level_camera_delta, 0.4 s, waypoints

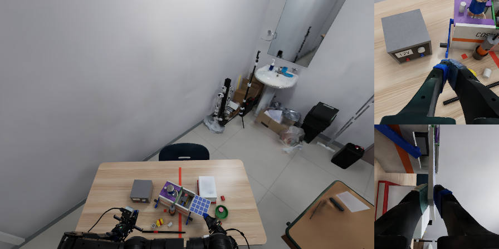R 124 1099 311, -66 5 75, -6 -100 1, 5. L -256 975 290, 31 53 79, 93 0 -37, 0. Camera 1222, 1 71 70, 100 -2 0

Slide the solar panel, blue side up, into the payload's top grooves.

R499496500499503500495 L500500500
